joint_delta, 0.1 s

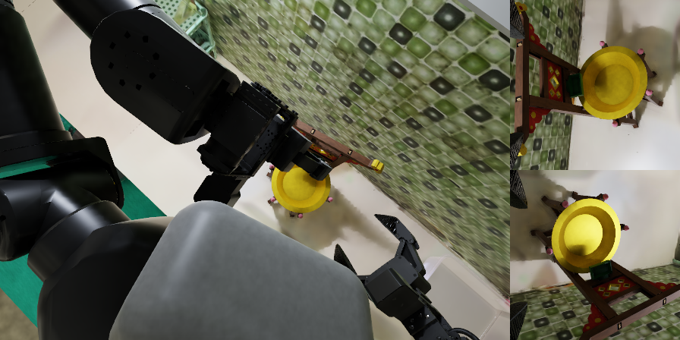R joints -88 -101 86 -164 -49 41 26, 275 -139 276, 32 56 -76, 94 -10 32, 92. L joints 55 125 76 -151 -3 9 -71, 306 52 351, 35 -21 -91, 5 98 -21, 92. Camera 160 37 851, 11 10 -99, 67 -74 0

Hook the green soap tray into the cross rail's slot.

R500504495499498504500499 L500499499500498502500501
